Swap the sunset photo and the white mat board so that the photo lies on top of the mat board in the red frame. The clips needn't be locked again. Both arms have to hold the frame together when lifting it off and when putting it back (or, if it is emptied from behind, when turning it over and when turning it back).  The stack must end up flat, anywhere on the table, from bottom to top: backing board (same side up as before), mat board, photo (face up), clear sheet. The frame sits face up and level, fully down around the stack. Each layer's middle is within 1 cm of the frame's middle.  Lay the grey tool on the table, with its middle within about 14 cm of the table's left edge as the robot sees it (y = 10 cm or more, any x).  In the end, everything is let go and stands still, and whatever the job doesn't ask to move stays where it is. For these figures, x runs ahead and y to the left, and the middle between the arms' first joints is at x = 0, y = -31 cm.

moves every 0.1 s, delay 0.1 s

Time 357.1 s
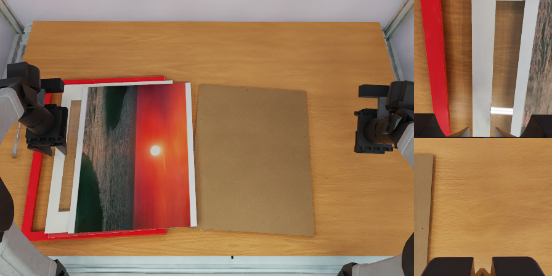C566 R594700332501592540600500496000 L407706330499600509600500507035

L500508500
L500506500
L500503499
hold
hold
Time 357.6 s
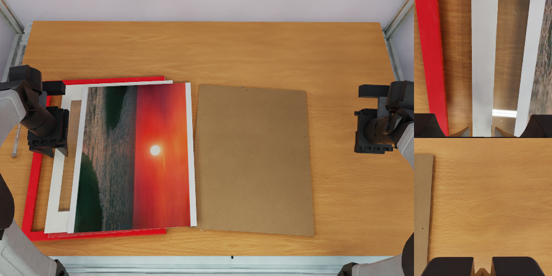C566 R594700332501592540600500496000 L407708330499600509600500507035

hold
L501501499500500500492
L501501499500500500492
L500500500500500500490
L500500500500500500494
L500499500500500500495
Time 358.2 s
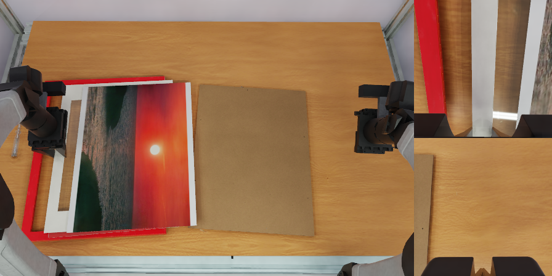C566 R594700332501592540600500496000 L407709330499600509600500507024

hold
L500499500500500500506
L500499500500500500490
hold
hold
hold
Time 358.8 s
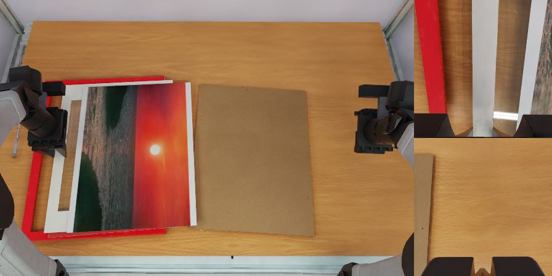C566 R594700332501592540600500496000 L407709330499600509600500507023

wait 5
L501495501
L501491502
L500486504501500499490
L500481505502500498490
L500477508504500497490
L499473510505500496490
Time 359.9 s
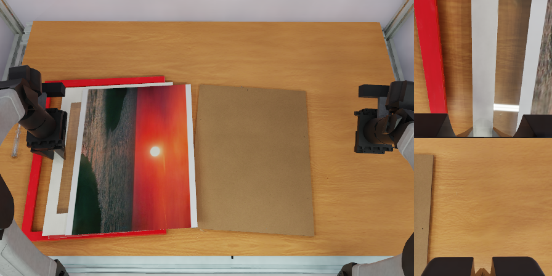C566 R594700332501592540600500496000 L407707328500600505600500507023

L499477512506500497490
L501482513507500497490
L502485512507501497490
L503486512507501497490
L502486512507501497490
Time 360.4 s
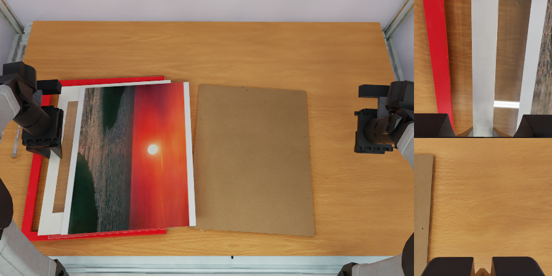C566 R594700332501592540600500496000 L406704328501600504600499507023

L502486512507500497490
L502487510506500498490
L502490506504500499490
L501493503503500500490
L501496502
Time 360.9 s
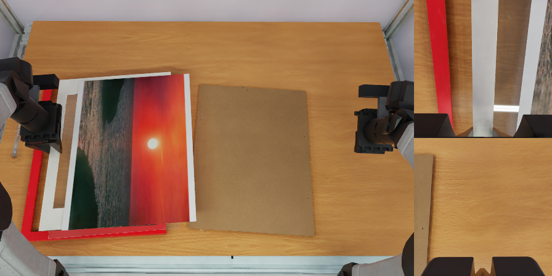C566 R594700332501592540600500496000 L406701330503600509600496507023

hold
hold
hold
hold
hold
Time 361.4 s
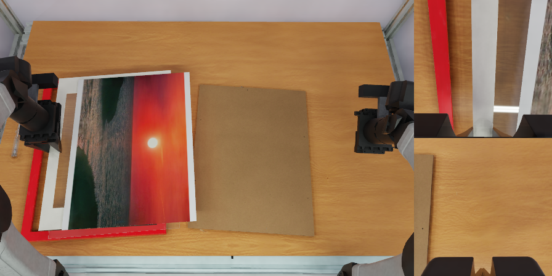C566 R594700332501592540600500496000 L407701330503600509600496507023

hold
L505493500
L509486500
L518484502
L529484505
L538489504
L541492503501499501490
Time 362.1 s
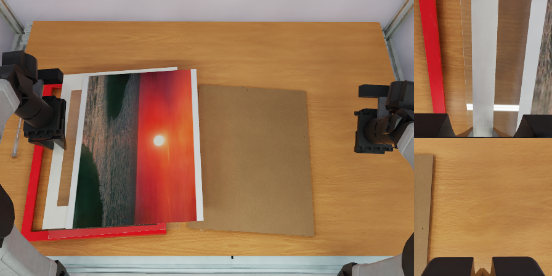C566 R594700332501592540600500496000 L413696331504599509600496505023

L542497502500499501490
L542499502
L531500502
L531501503500498502490
L534503503
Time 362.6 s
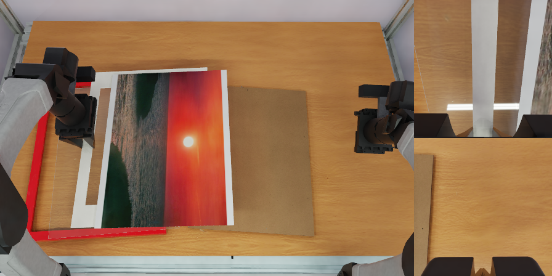C566 R594700332501592540600500496000 L430694331505599509600495502023

L530504502
L533506502499499502490
L535509502
L530510503498499502490
L533514502496499502490
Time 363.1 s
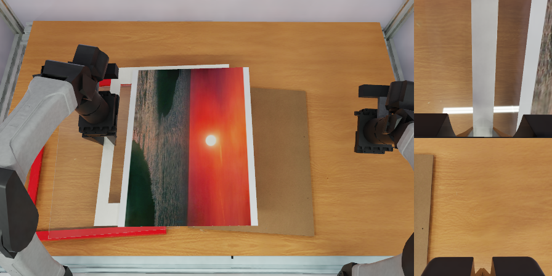C566 R594700332501592540600500496000 L444692332505599513600495500023

L535515502496499503490
L530515501496499503490
L533514501497499503490
L535514501497499503490
L530515502497498503490
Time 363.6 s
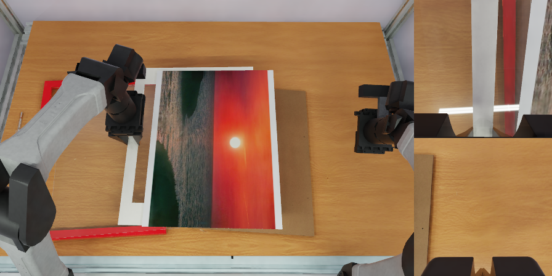C566 R594700332501592540600500496000 L458693333506599512600494498023

L533516501497499503490
L534516501497499503490
L530515502497499503490
L533516501497499503490
L535516502497499504490
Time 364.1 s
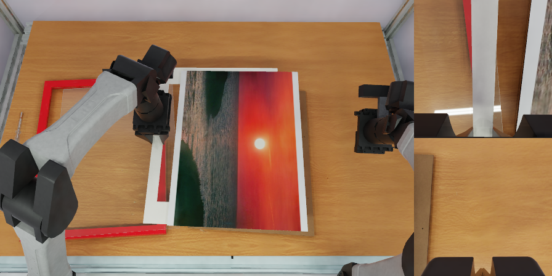C566 R594700332501592540600500496000 L472693333506599511600494495023

L530517502498499504490
L532519501498499504490
L531520501498499504490
L530520503498499503490
L523525501498499504490
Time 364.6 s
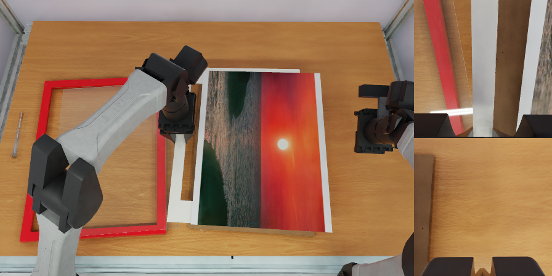C566 R594700332501592540600500496000 L486694334507599511600494494023

L516528500498498504490
L512529501498498504490
L508526502498498504490
L507524503499499503490
L507523503499499503490
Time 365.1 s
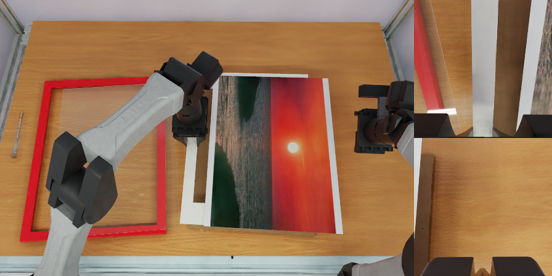C566 R594700332501592540600500496000 L492698333506599510600494494023

L507524502500499503490
L508526501499499504490
L507527499498500504490
L505528499498500504490
L504525500498499504490
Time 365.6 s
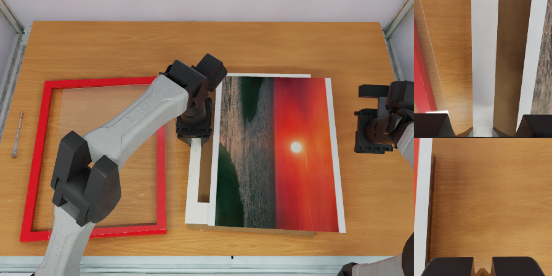C566 R594700332501592540600500496000 L494700334507599510600494494023

L502521500499499504490
L501520499498499504490
L501520499499500504490
L501520499499500504490
L501520499498500504490
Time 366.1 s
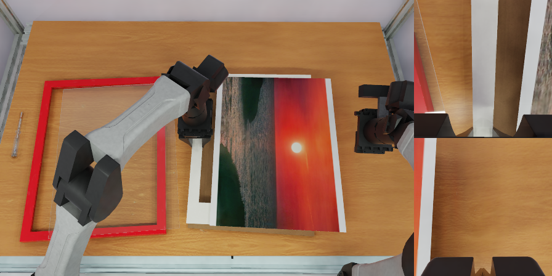C566 R594700332501592540600500496000 L495701334507599511600494495023

L499518498498500504490
L499512499
L499503501
hold
hold
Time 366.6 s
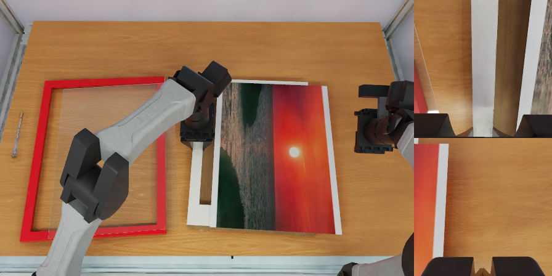C566 R594700332501592540600500496000 L495706334503600509600497495023

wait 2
L500504499500500501490
L500509498500500502490
L499510498
L498513496499500503490
L496515495498500504490
L496516495497499504490
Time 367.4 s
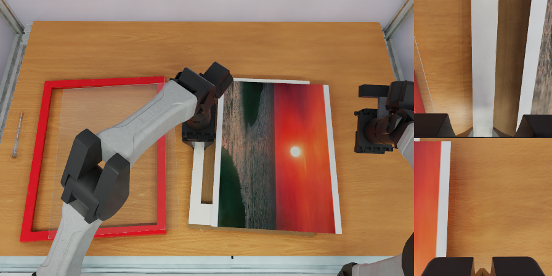C566 R594700332501592540600500496000 L496707335503599512600498494023

L496517495497500503490
L496517495498500503490
L496514495498500502490
L496510495498500502490
L496508495497500502490
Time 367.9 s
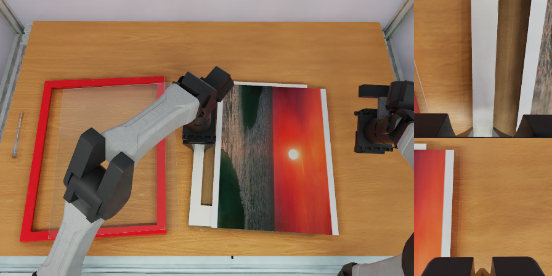C566 R594700332501592540600500496000 L496710335501599512600499495023

L497507496
L497507496
L497506496
L498504496
L498502497
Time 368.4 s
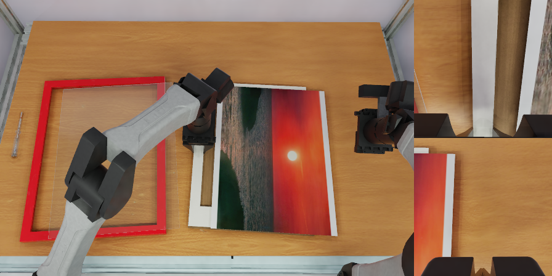C566 R594700332501592540600500496000 L495712334501599511600500495023

L498502497
L499502498
hold
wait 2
L499501496
L499502494
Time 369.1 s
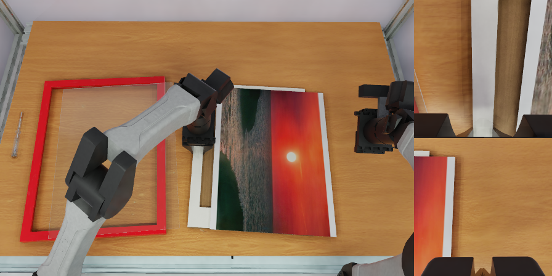C566 R594700332501592540600500496000 L495712334500600510600501495023

L499501494
L499501494
L499501494
L499501495
L499501495
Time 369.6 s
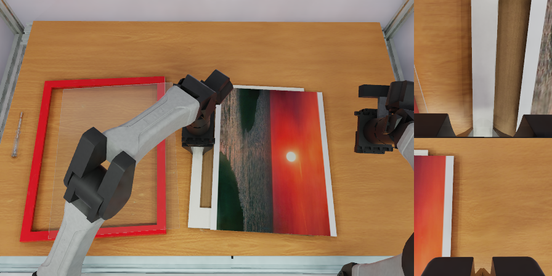C566 R594700332501592540600500496000 L495712334500599510600500496023

L499501495
L500501496
L500501496
L500501497
L500501497
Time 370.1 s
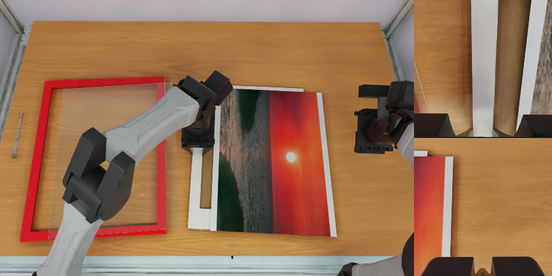C566 R594700332501592540600500496000 L495712333500599510600501496023

L500501498
L500501498
L500501498
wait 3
L500503499
L500505499
L500505499
L500505499
L500505499
